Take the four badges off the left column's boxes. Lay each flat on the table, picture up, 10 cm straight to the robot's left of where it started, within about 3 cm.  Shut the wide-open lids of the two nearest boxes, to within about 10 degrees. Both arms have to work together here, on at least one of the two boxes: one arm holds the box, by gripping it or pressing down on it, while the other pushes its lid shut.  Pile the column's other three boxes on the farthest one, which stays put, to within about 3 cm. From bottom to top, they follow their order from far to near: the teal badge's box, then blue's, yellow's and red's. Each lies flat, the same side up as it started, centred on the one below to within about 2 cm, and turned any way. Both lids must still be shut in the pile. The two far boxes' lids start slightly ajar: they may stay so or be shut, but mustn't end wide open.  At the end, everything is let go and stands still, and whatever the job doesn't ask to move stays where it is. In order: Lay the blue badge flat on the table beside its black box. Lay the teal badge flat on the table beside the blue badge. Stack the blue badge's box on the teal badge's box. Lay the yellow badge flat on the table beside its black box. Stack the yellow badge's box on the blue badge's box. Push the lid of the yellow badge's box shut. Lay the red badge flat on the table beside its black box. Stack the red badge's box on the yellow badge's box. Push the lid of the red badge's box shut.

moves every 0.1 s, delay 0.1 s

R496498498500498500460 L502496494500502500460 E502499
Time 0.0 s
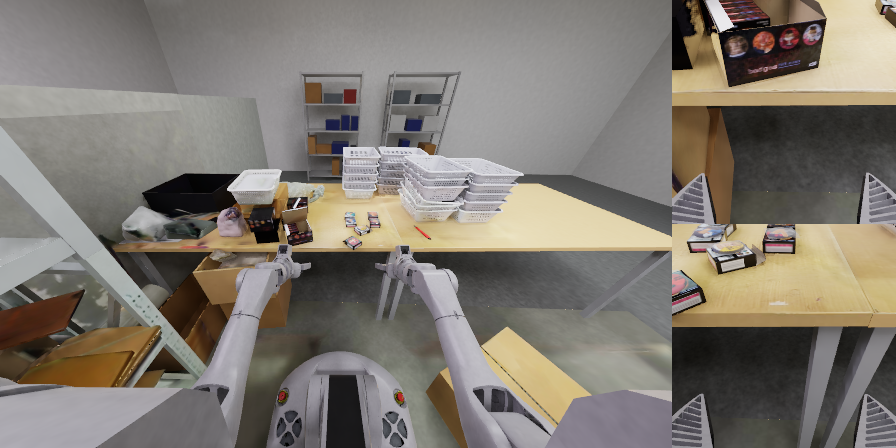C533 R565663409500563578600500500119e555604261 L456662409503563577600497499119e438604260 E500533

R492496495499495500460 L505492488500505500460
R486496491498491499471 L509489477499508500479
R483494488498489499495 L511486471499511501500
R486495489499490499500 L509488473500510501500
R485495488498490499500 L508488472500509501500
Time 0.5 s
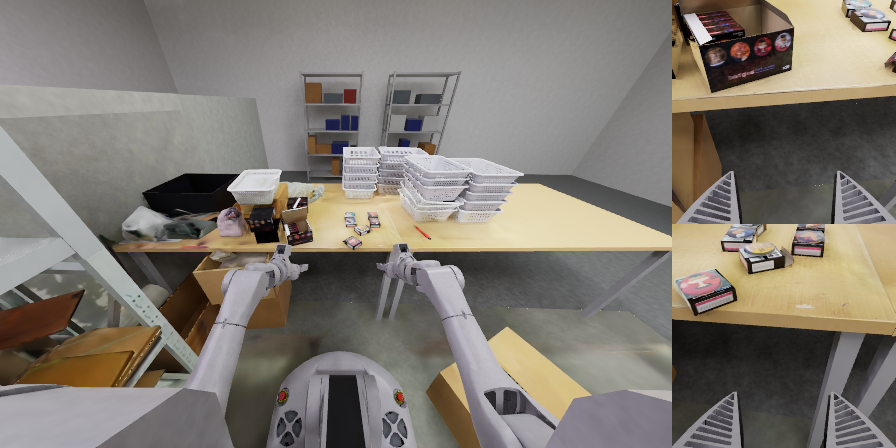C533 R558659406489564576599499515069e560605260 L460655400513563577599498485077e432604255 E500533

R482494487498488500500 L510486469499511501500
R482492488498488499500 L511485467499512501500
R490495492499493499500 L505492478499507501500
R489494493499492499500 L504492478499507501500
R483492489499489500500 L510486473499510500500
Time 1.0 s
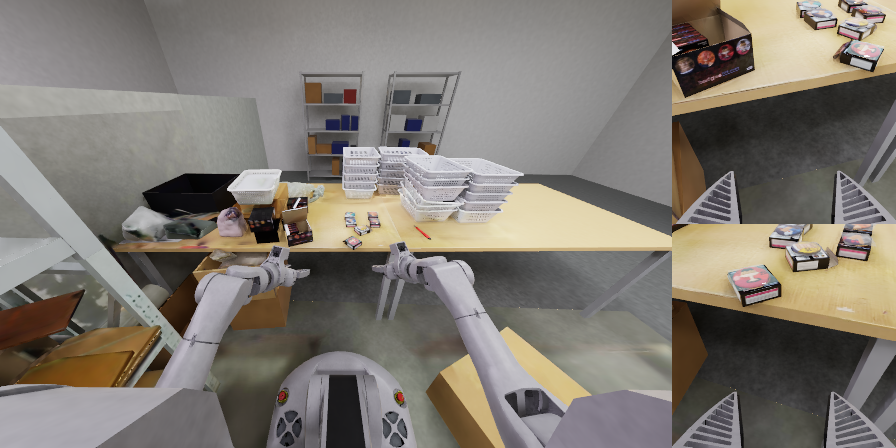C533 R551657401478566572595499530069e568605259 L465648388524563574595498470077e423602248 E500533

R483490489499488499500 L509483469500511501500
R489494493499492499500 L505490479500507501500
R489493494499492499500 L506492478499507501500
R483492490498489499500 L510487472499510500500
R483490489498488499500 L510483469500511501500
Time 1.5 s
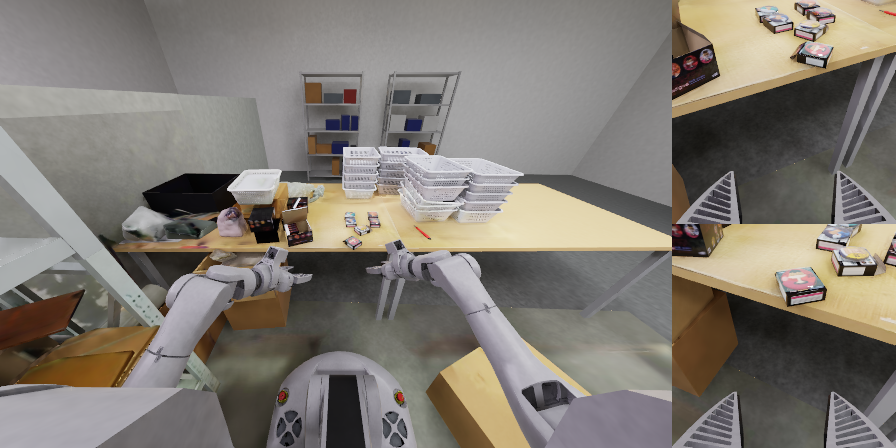C533 R543654396466568565589500547069e576604260 L470641376536563569589499455077e414598242 E500533

R490493494499493499500 L506491479499507501500
R491493495500494499500 L507491478499508501500
R485493492499491500500 L509486473500510501500
R485492491499490500500 L510484469500511501500
R492493496500494499500 L508489479500508500500
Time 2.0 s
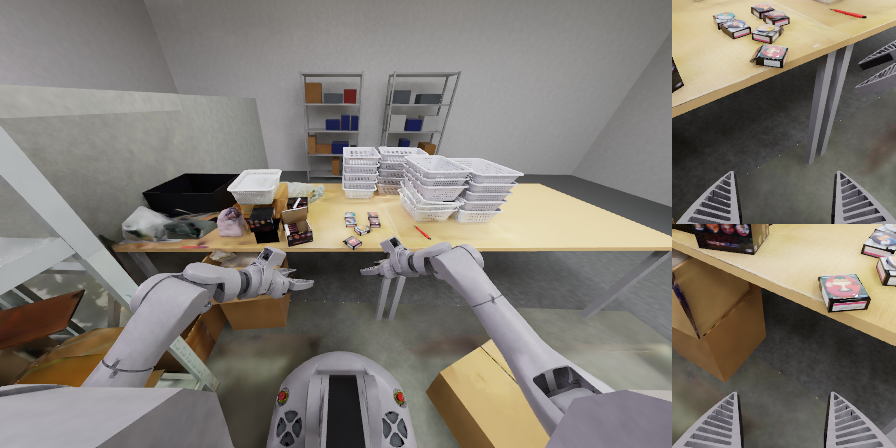C533 R535650391456570557579500561069e583602264 L474632362547564561579500439077e404591237 E500533

R495495498500496499500 L507491483500507500500e485486495
R494497497500496500500 L508489482500507500500e485486496
R495498498 L505490484500506501500
R496498498500498500500 L506492485500506501500
R495498498499498500500 L505494488500505501500
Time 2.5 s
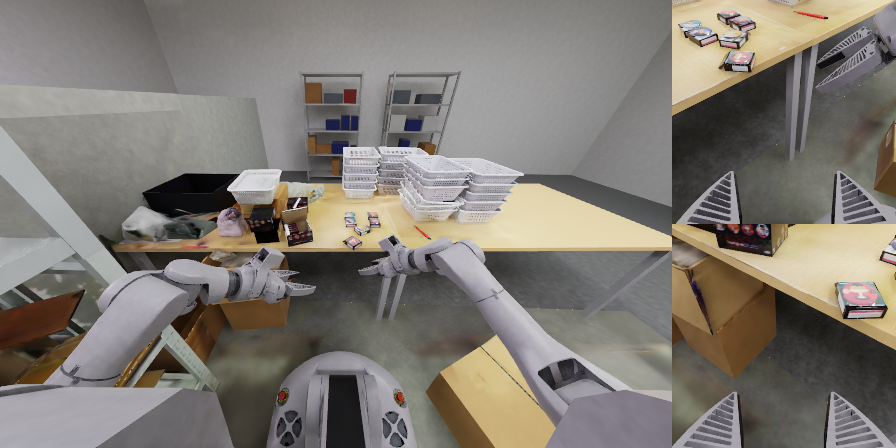C533 R533648390454570555576500565069e585601265 L477628354553564556573500432077e399586234 E500533

R496499498 L504495491500503500500
R498499499 L503495493500502500500
Re506498501 L504496493500503500500
R498500499e506498501 L503497494
L503497495
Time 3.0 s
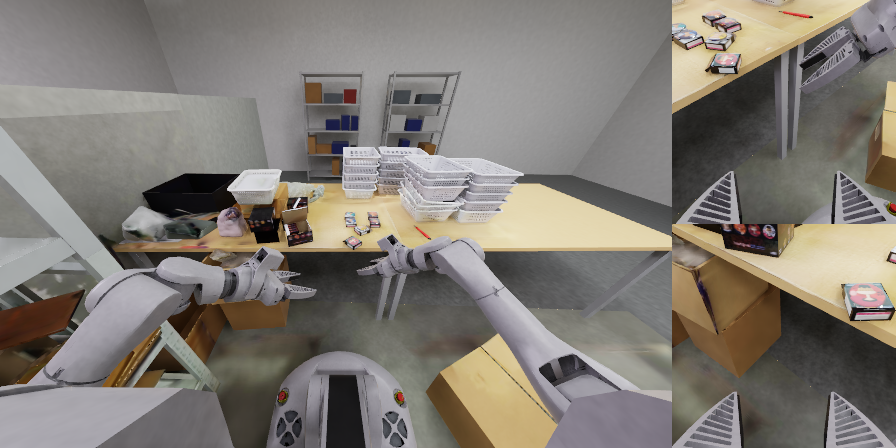C533 R532648389453570554575500566069e586600266 L478626350555564553569500428077e396583234 E500533

L503497494500502500500e494492498
L502498494e492491498
L500498497500502500500
L501498498
hold
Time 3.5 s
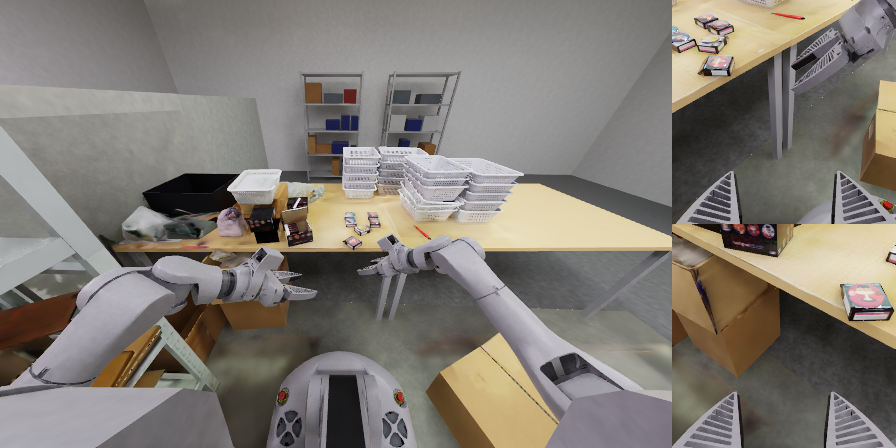C533 R532648389453570553575500566069e587600267 L479624348557564552568500426077e394581233 E500533

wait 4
B505500499
B510500499
B515500500
B518500500
B520500500
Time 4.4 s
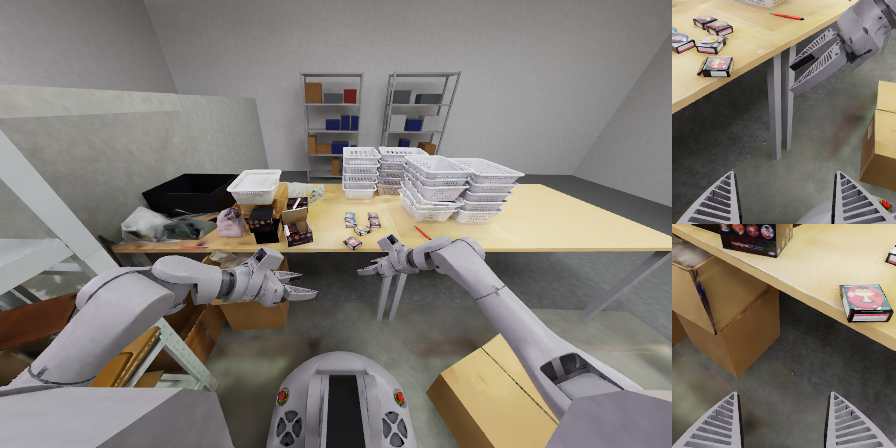C533 R531647391453570553575500566069e587599268 L479624350557564552568500426077e394580234 E500533

B521500500
B521501500
B522501500
B522501500
B522501500
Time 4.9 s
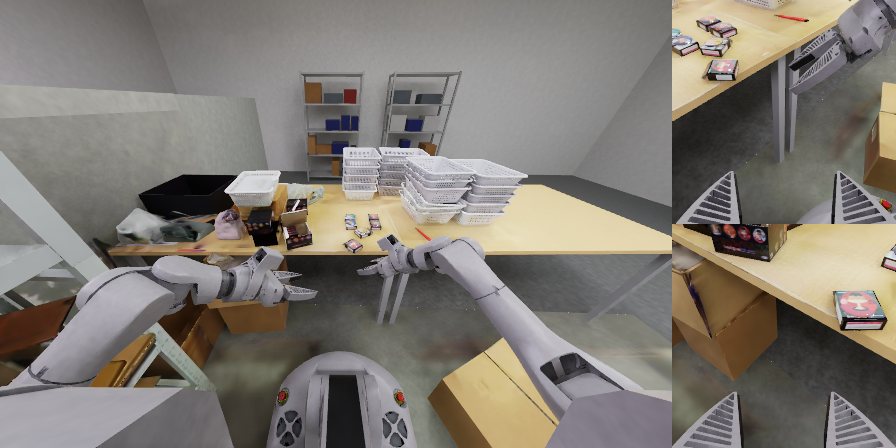C534 R533645390453570554576500565069e587597268 L480621350557564551567500426077e394577235 E500533

B522501500
B522501500
B521501500
B521501500
B521501500
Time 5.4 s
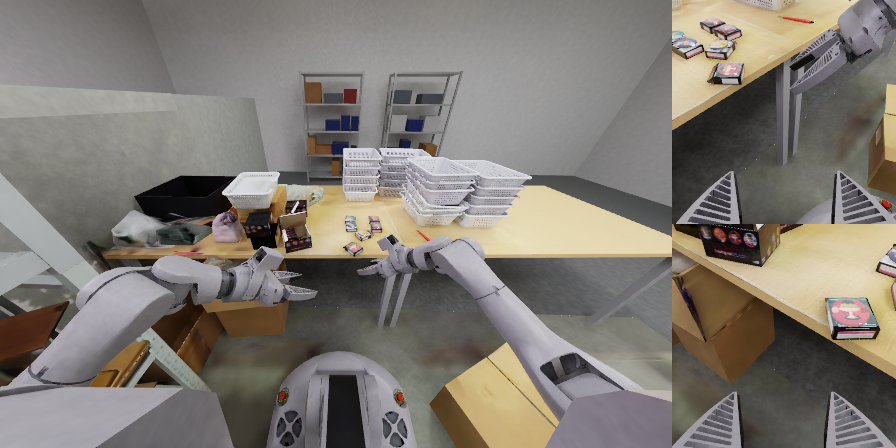C533 R530646390453570554576500565069e585598268 L478623350557564551567500426077e392579235 E500533

B521501500
B522501500
B522501500
B522501500
B522501500
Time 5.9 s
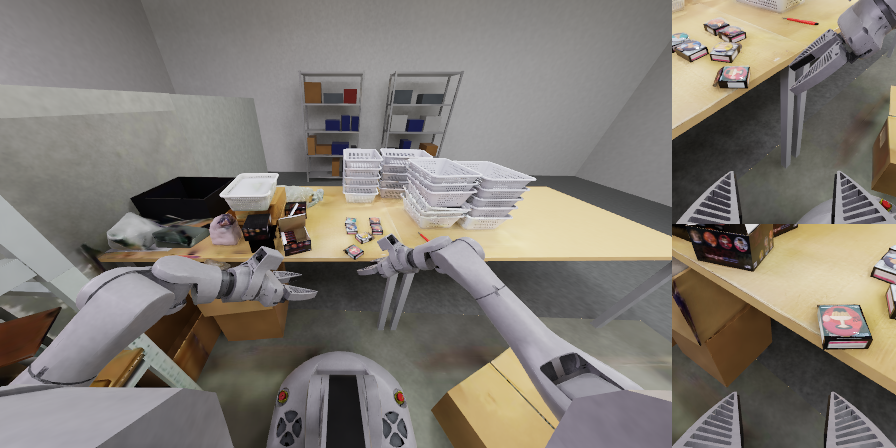C533 R531647391453570553575500566069e587599268 L479624349557564552567500426077e394580234 E500533

B522501500
B522502500
B521502500
B521502500
B521502500
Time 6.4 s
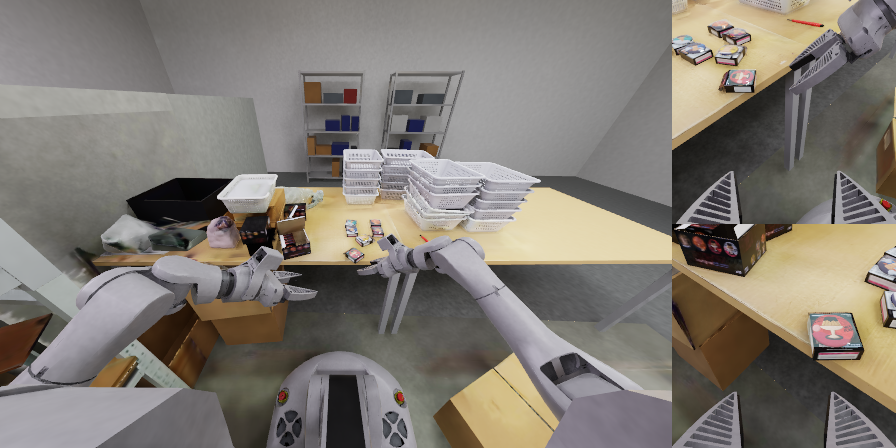C533 R528643390452570552574500567069e585595269 L476619348556564553569500428077e394575231 E500533

B521502500
B522502500
B522502500
B522502500
B522502500
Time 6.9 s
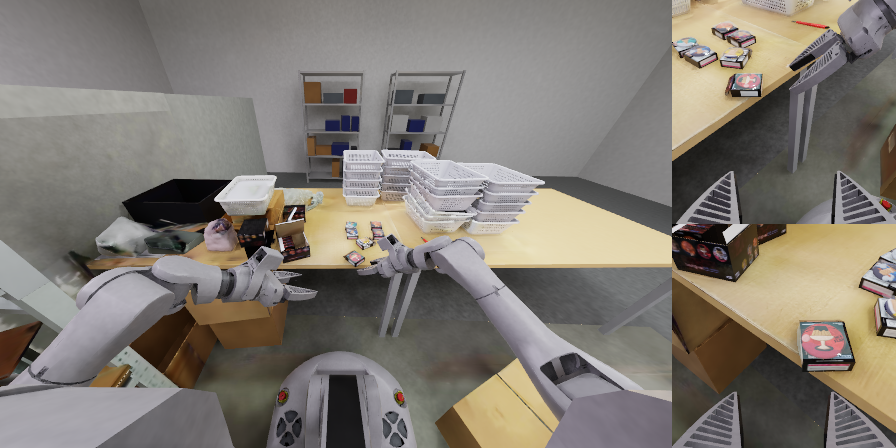C533 R530647389453570553575500566069e585599266 L477623348557564552567500426077e392579233 E500533

B522502500
B521502500
B521502500
B521502500
B521503500
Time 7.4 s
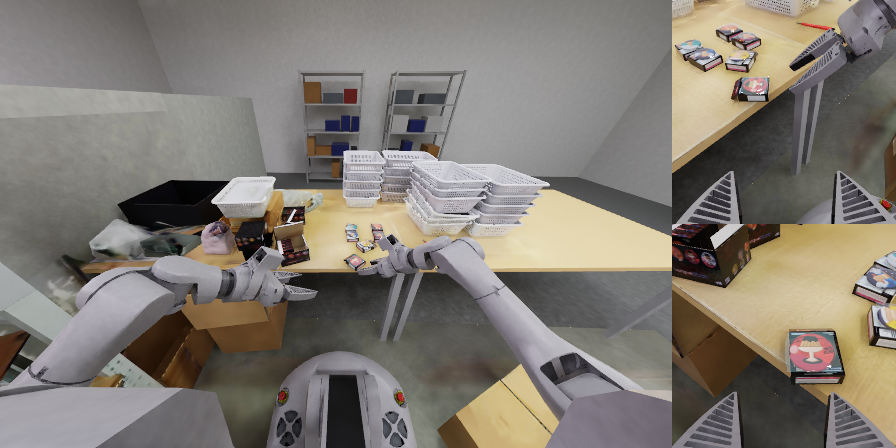C533 R532645393453570554576500565069e586597270 L480622352557564551567500426077e393578238 E500533

B522503500
B522503500
B522503500
B522502500
B522502500
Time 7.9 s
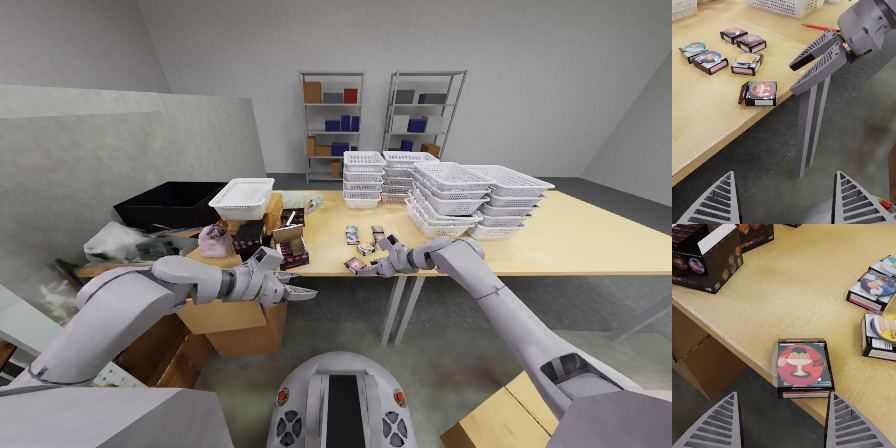C532 R531644392453570553575500566069e587596270 L479621350557564552568500426077e395577235 E500533

B521502500
B521502500
B521502500
B522502500
B522503500
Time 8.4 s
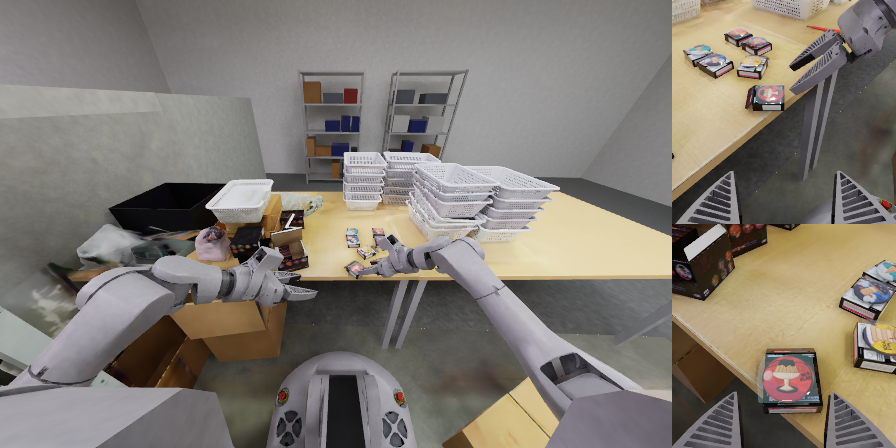C533 R530648388453570553575500566069e586600266 L477625346556564552568500427077e393581231 E500533

B522503500
B522503500
B522502500
B521502500
B521502500
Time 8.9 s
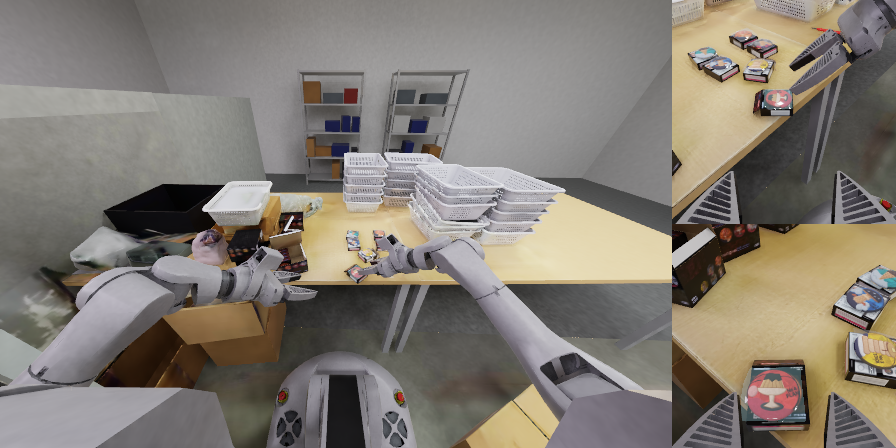C533 R529646390453570553575500566069e585598268 L477623349557564552568500426077e392579234 E500533

B521502500
B521502500
B522503500
B522503500
B522503500
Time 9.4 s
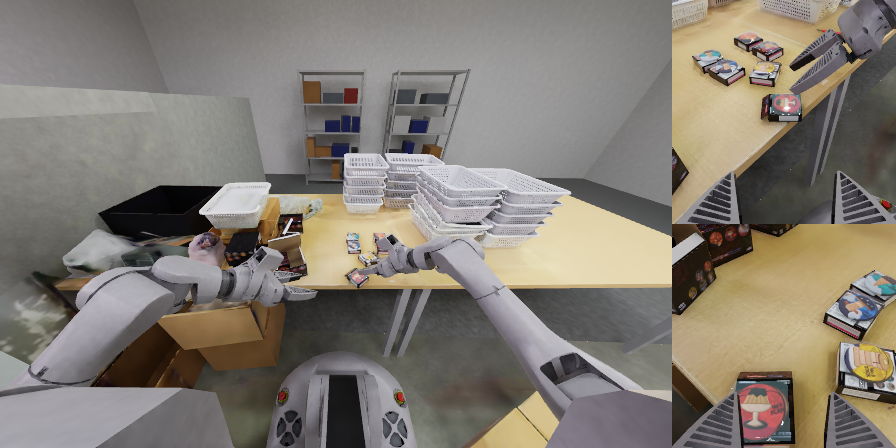C533 R531645393452570553575500567069e587597271 L479622352556564552568500427077e395578236 E500533

B522503500
B522502500
B521502500
B521502500
B521502500
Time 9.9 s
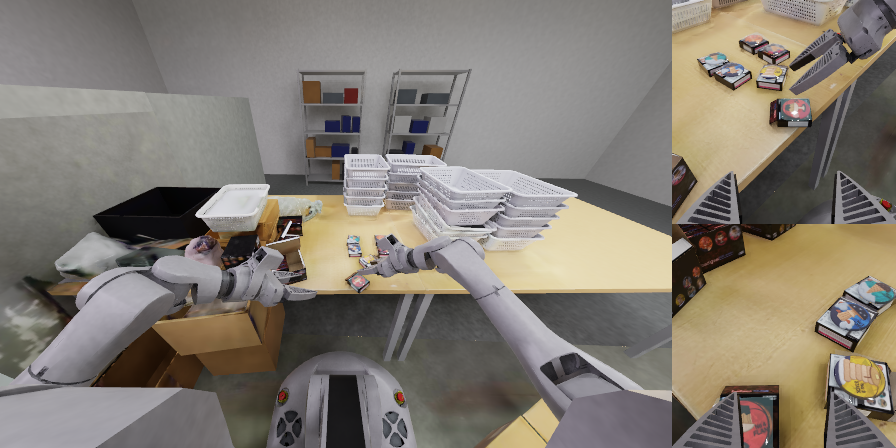C533 R530650390453570553575500566069e586602268 L478626349557564552568500426077e393582233 E500533

B522502500
B522502500
B522502500
B522503500
B521503500
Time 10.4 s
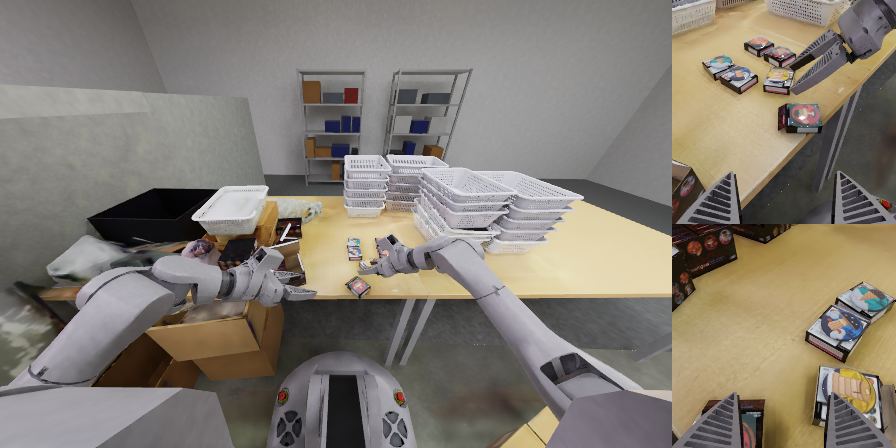C533 R531647392453570554576500566069e586599269 L479623352557564551567500426077e393579237 E500533

B521503500
B521503500
B522502500
B522502500
B522502500
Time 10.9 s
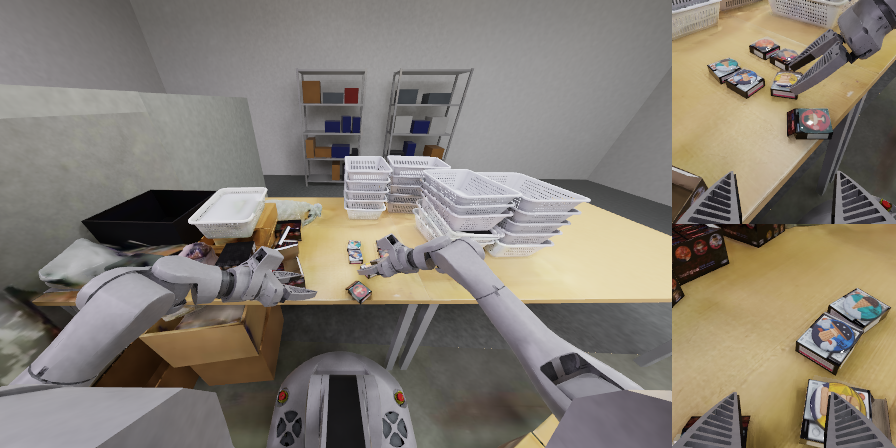C532 R530643392453570554575500566069e585595269 L478619351557564552567500426077e392575236 E500533

B522502500
B522502500
B521502500
B521503500
B521503500
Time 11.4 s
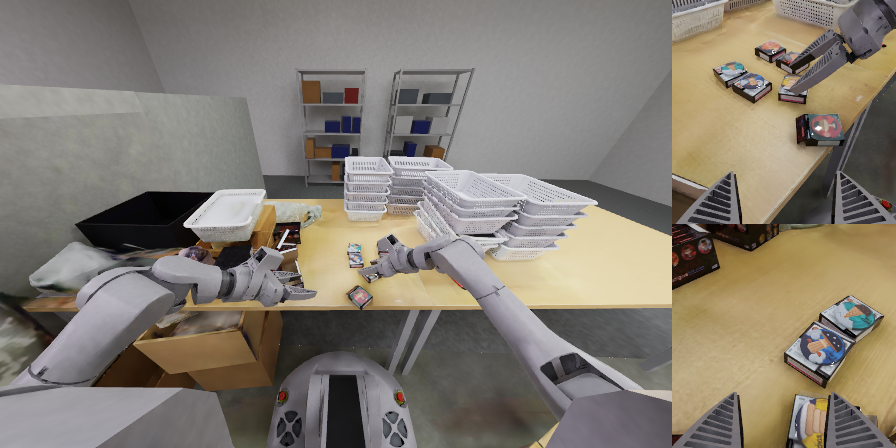C533 R533645391453570553575500566069e588597269 L480622350557564552567500426077e395578236 E500533

B521503500
B522503500
B522502500
B522502500
B522502500
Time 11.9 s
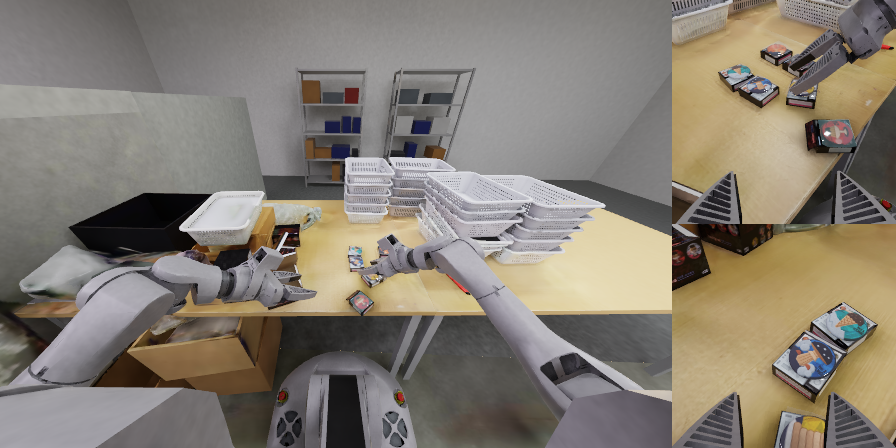C533 R531646390453570553575500566069e586598268 L478622349557564552567500426077e393578234 E500533

B522502500
B522502500
B521502500
B516502500
B511502500
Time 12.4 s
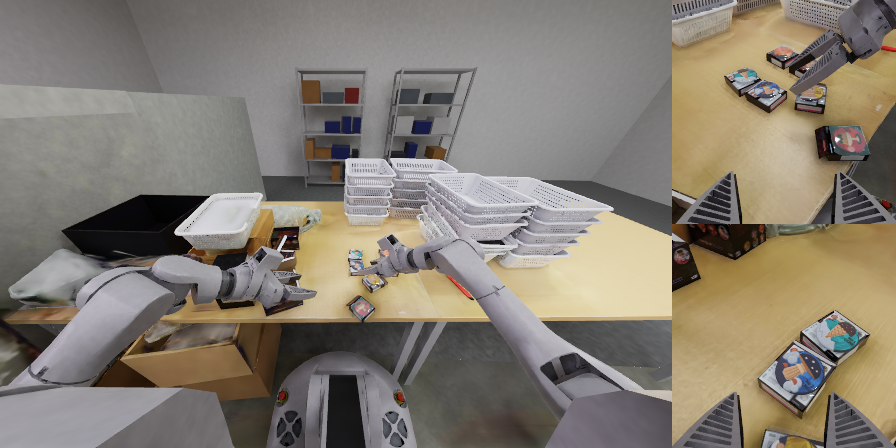C533 R531647390453570553575500566069e587599267 L479623349557564552567500426077e394579233 E500533

B507502500
hold
hold
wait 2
R499500505
R498500511
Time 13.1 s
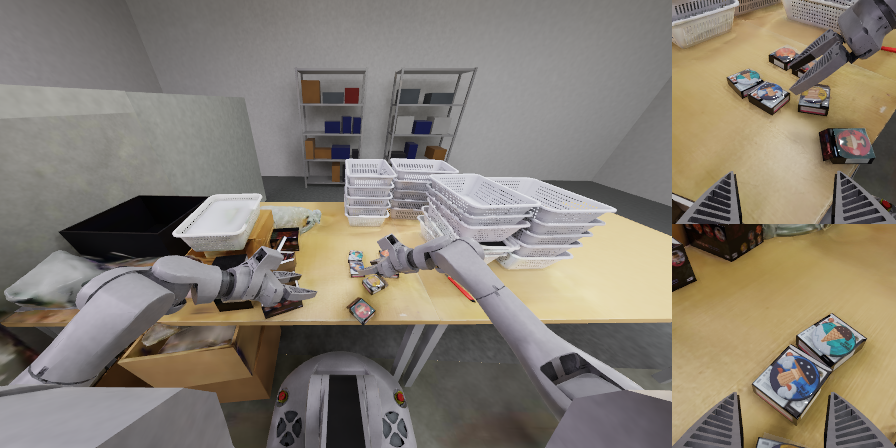C533 R530648389453570553575500566069e584599267 L477624348557564552567500426077e392580233 E500533

R494502517
R491504521
R490507519
R490509515
R491510512
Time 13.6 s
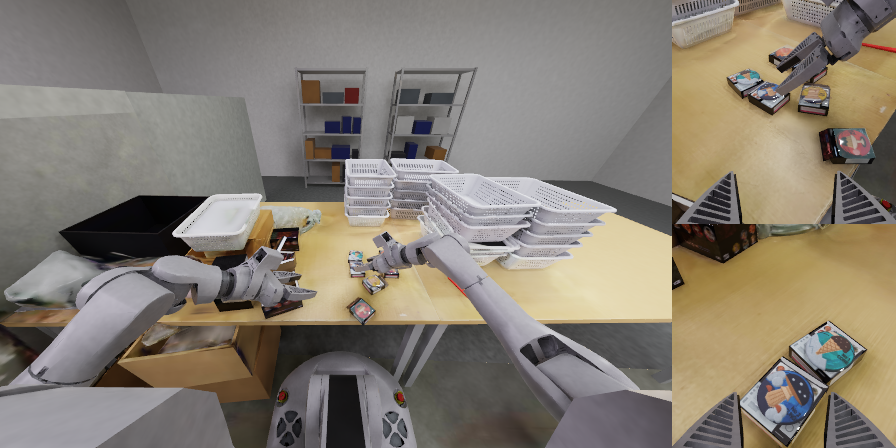C533 R527651397453571553575501566069e581598273 L477624348557564552567500426077e392580233 E500533

R492510511501501500500
R493508509
R492508507
R494506506
R496504505
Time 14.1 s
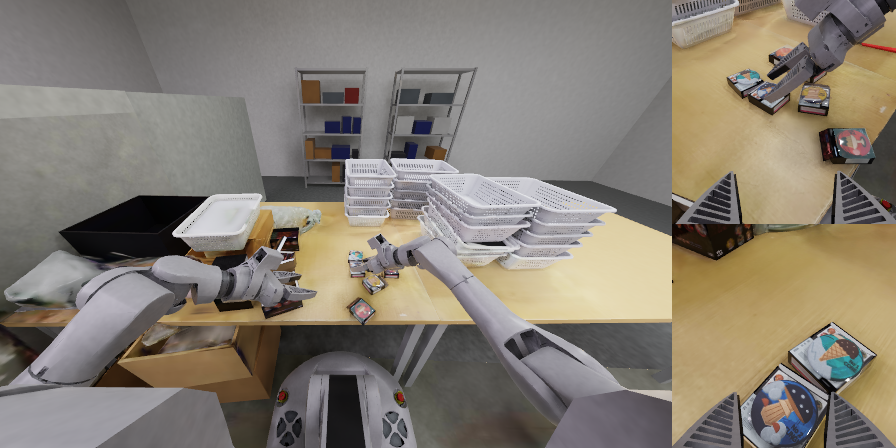C533 R523656401454570554576500565069e577599275 L477624348557564552567500426077e392580233 E500533

R497503504
R498502503
R498500502501500500495
R499500502501500500495
R499500500500500500494
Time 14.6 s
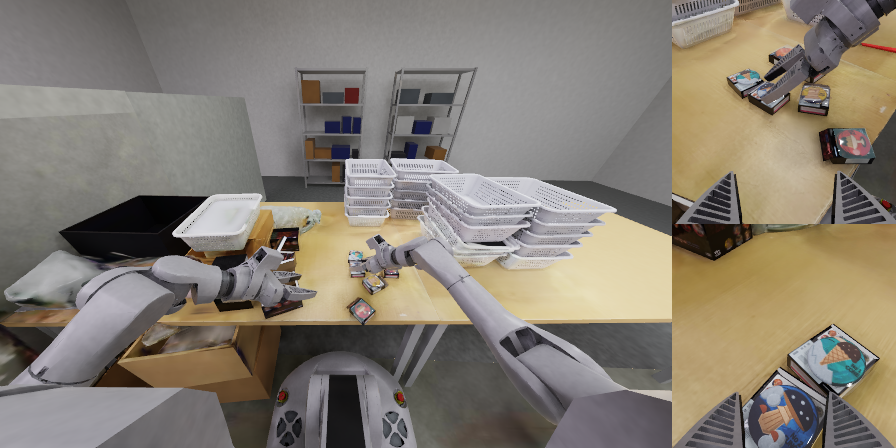C533 R522657402453570554576500565066e576598275 L477624348557564552567500426077e392580233 E500533

R500501499500500500494
R500501499500500500494
R500501500500500500494
R500501500500500500494
R500501500500500500494
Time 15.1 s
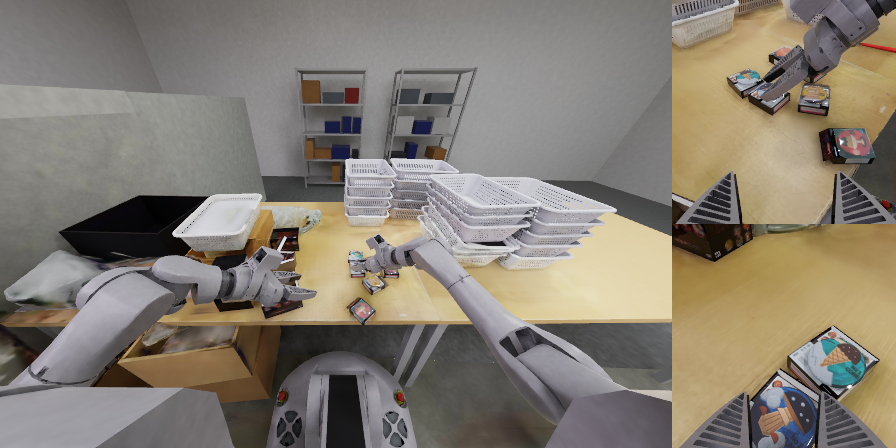C533 R522657402453570554576500565054e576598275 L477624348557564552567500426077e392580233 E500533

R499501500500500500494
R499501499500500500495
R500501499500500500495
R500497499500500500507
R500493499
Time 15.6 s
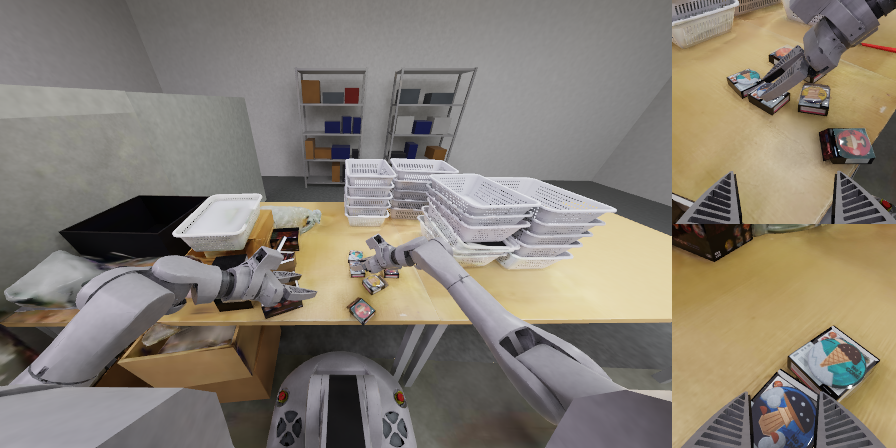C533 R522656402453569555576500565052e576598276 L477624348557564552567500426077e392580233 E500533

R501487499
R502482501
R502487502
R501494501
hold
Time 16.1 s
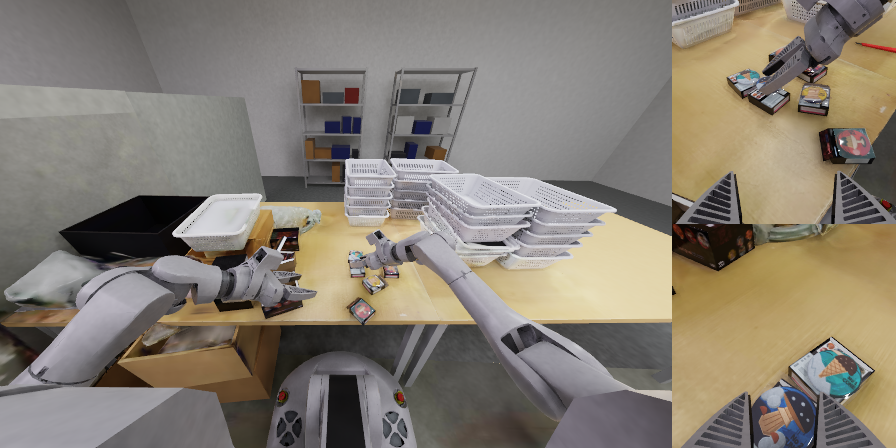C533 R522652402454570554576500565052e576598276 L477624348557564552567500426077e392580233 E500533

hold
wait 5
R494500500
R487501500
R474502500
R465503499
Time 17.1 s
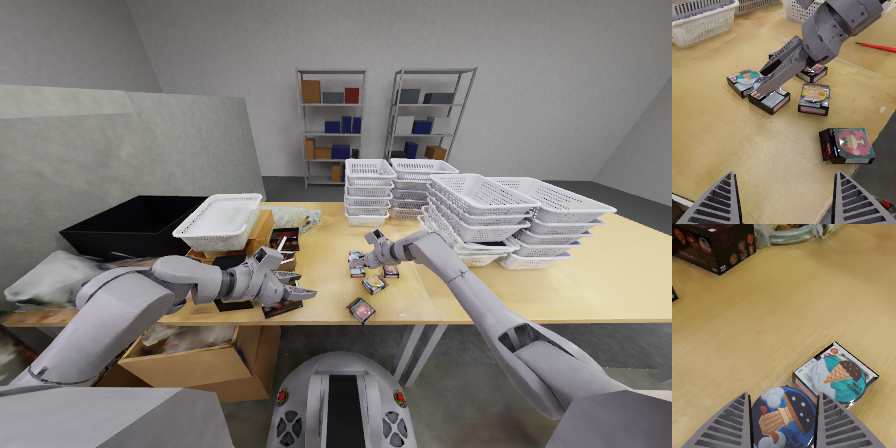C533 R519651402453570555576500565052e574598277 L477624348557564552567500426077e392580233 E500533

R471502499
R471502500
R467503500
R471502499
R478510500
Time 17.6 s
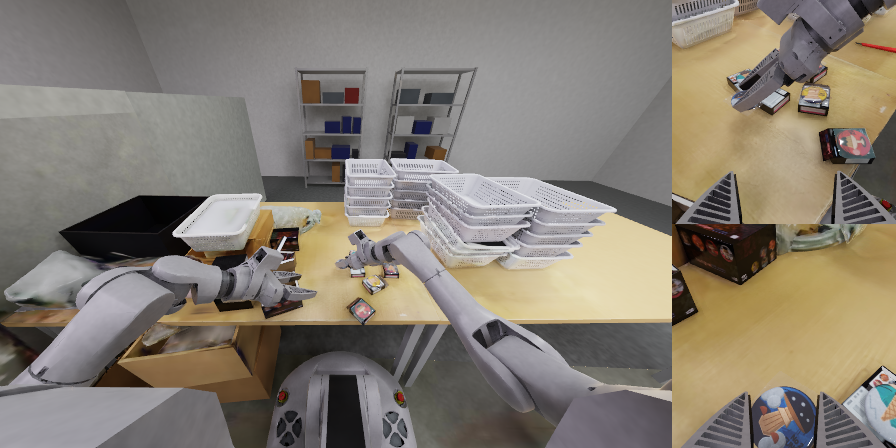C533 R502652402453569554576501565052e564598279 L477624348557564552567500426077e392580233 E500533

R480519500
R485520500
R493520499
R498517499
R498513497
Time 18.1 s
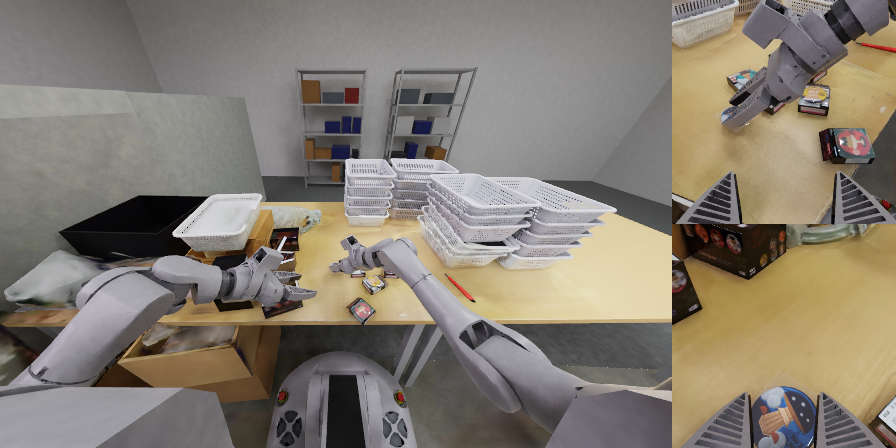C533 R498660403453570555576501565052e560599278 L477624348557564552567500426077e392580233 E500533

R498507498500500499516
R498505498500500499516
R498504497500499499510
R499504497
R499503498
